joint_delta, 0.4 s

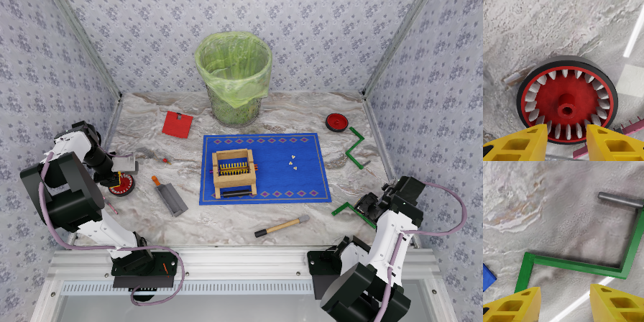R joints -41 46 28 -50 -7 4, 149 -407 80, 36 -16 -92, -66 -74 -13, 35. L joints 27 100 68 -59 2 105, 275 441 70, 1 -2 -100, -98 -21 0, 26. Camera -112 -2 853, 50 0 -87, 0 -100 -1

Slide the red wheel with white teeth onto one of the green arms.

R444527491530612550501 L503498487514485503499
